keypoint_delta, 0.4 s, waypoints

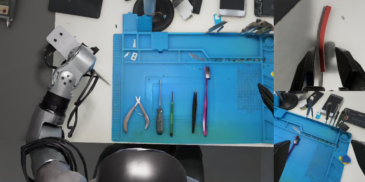R 285 664 76, -31 60 74, 93 4 36, 82. L -178 845 170, -22 93 29, 70 -6 72, 27. Camera 865, -3 100 8, 100 3 0

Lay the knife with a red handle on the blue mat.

R500500500496500499505500502 L494505501477500480515496519
